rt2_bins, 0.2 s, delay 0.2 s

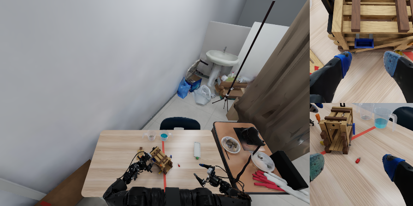R 234 -238 185, 62 75 -22, 77 -63 0, 79. L 306 113 128, 53 -54 -65, -70 -71 1, 44. Camera -109 75 1221, 70 2 -71, 3 -100 1

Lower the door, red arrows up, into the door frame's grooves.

0 128 128 128 128 128 128 36 128 129 129 128 128 128 135
